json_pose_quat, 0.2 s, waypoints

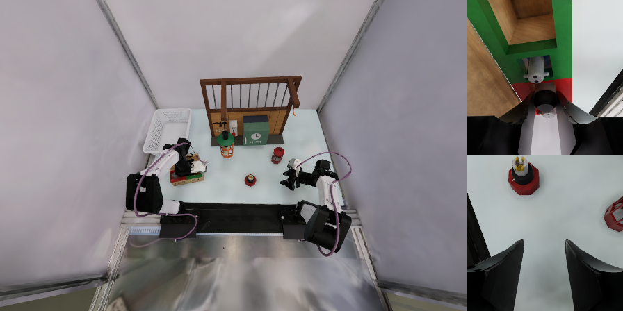R 179 -227 115, 39 82 -43, 90 -43 0, 50. L 219 314 81, 2 0 -100, -100 -5 -2, 25. Camera -180 7 961, 50 2 -86, 1 -100 -2
{"right": {"position": [0.179, -0.227, 0.115], "rotation": [0.286, -0.715, -0.449, -0.453], "gripper": 0.050}, "left": {"position": [0.219, 0.314, 0.081], "rotation": [0.007, -0.724, 0.690, -0.006], "gripper": 0.025}}

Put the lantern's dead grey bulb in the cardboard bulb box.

{"left": {"gripper": 0.039}}
